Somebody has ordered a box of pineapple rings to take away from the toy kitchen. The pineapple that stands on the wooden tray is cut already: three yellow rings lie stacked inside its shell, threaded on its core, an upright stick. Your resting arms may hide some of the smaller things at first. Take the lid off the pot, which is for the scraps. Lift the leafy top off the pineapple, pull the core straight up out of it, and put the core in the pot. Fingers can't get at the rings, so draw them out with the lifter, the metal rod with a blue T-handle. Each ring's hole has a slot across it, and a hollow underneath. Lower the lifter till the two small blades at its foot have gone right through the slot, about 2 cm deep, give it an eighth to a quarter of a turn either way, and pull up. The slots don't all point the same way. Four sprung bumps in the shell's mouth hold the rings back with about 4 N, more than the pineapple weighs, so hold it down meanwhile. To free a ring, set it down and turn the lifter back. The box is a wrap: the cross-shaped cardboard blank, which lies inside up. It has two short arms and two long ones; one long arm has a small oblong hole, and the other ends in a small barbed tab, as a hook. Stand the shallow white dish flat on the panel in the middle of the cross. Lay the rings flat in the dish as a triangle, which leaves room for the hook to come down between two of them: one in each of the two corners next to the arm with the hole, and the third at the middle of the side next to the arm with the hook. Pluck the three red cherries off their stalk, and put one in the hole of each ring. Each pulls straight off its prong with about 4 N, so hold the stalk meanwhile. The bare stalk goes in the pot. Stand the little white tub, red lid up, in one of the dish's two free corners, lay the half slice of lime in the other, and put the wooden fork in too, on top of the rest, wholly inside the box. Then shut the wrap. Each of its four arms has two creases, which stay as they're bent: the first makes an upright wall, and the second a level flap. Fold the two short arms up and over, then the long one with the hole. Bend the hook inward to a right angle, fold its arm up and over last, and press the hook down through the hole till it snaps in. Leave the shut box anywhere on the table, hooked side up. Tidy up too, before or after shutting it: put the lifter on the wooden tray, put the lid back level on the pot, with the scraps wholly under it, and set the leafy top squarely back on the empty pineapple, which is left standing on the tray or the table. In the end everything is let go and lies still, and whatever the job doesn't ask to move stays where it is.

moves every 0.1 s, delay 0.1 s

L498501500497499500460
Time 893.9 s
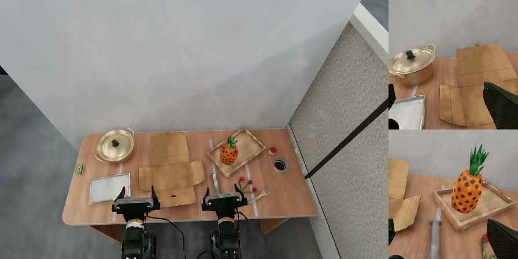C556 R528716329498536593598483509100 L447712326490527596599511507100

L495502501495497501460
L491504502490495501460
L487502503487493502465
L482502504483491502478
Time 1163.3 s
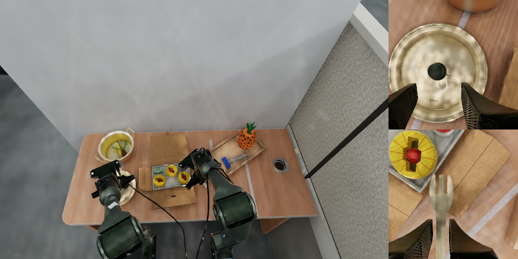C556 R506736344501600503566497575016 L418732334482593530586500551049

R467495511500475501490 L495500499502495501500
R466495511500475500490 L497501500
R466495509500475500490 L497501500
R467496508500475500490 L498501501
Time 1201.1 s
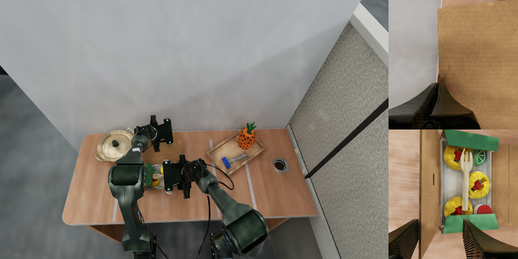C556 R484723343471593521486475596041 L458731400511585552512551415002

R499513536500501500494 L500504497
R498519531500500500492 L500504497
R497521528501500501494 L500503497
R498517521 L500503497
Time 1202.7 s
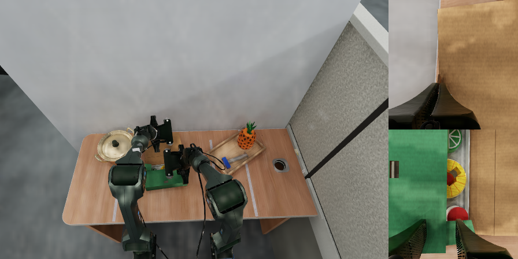C556 R482736358472594518485477596030 L458731399511585551512550414002

R501506502
R501505502
R501505502 L500498503
R501505501 L500497504
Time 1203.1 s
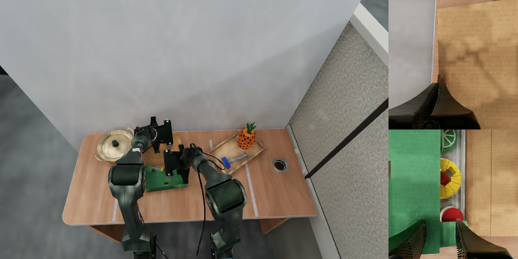C556 R482736358472594518486477596030 L459732398511586550512549414002

R501504501 L500497503
R501503500 L499497503
L499498503
L499498503
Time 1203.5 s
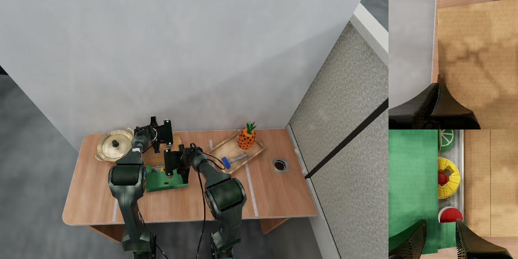C556 R482737359471594519486477596030 L459732398511586550512549414002

L500498503
L500498503
L500498502
L500498502
L500499502
L500499502
L500498502
L500498501
L500498501
L500498501
hold
L500498501
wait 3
R499489495498501501470
R498478491498502502470
R492479483495508505485
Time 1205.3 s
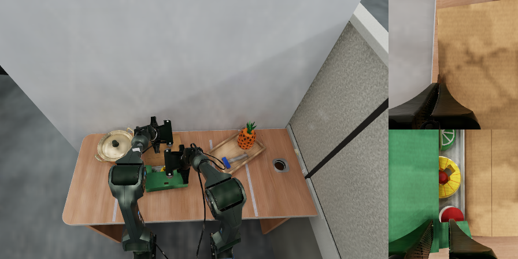C556 R482737358471594517487478597007 L459732398511586550512549413002

R485480479495513509500
R481487476494516511500
R478491473492517513500
R477491474493518514500
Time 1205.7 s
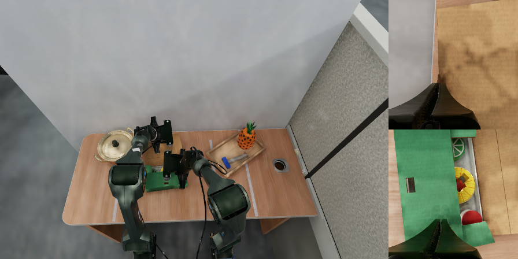C556 R480735348467594511503489599000 L459732398511586550512549413002

R476490476494519514500
R476490477494519514500
R476491477494519514500
R477492478494519514500
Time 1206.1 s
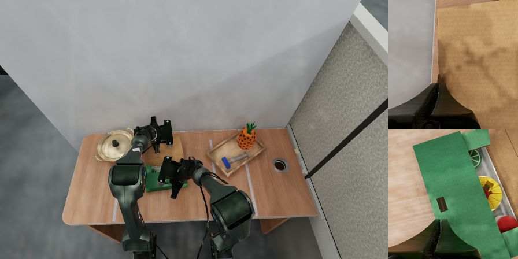C556 R474735338458590509524502597000 L459732398511586550512549413002

R477494478494519514500
R481503487496514511500
R486509495499510508500
R490511502501505505500
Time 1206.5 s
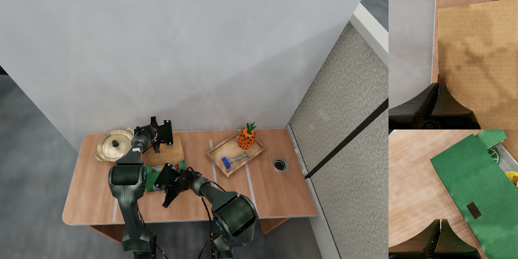C556 R469737331451587509538512592000 L459732398511586550512549413002

R493508504502503503500
R494506506502501502500
R494505508503501502500
R495505509
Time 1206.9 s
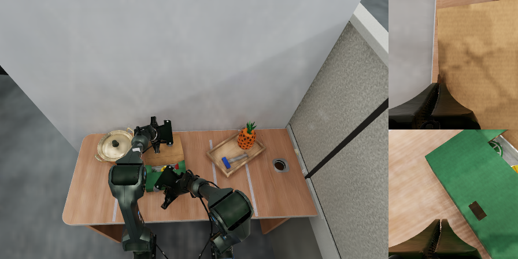C556 R468742331449585511541513590000 L459732398511586550512549413002

R495503508
R495500509
R496498511
R496497513
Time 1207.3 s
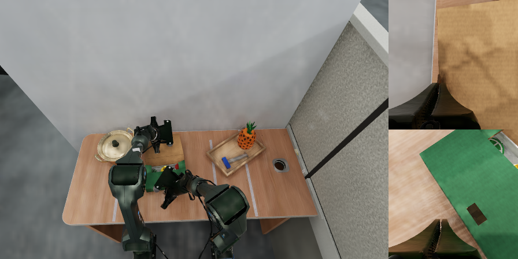C556 R468745332449586511541513590000 L459732398511586550512549413002

R495495514
R494494512503500502500
R494493510503500502500
R494492509503500502500
